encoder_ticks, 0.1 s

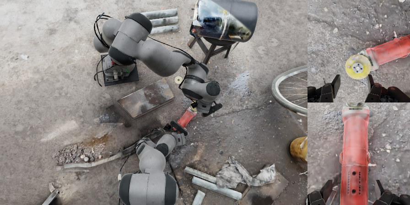R joints 82 36 -8 -139 33 203 2, 265 -6 42, 38 33 -86, 64 -77 0, 80. L joints 98 -23 -140 -123 -18 139 40, 420 119 157, 3 3 -100, -94 -33 -4, 53. Camera 88 -129 1465, 4 23 -97, 98 -18 0
2986,2455,1954,462,2428,4359,2071,80,3162,1792,452,648,1839,3630,2499,53

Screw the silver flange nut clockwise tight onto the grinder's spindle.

3063,2371,1908,401,2488,4327,2039,80,3100,1817,514,648,1850,3593,2486,54
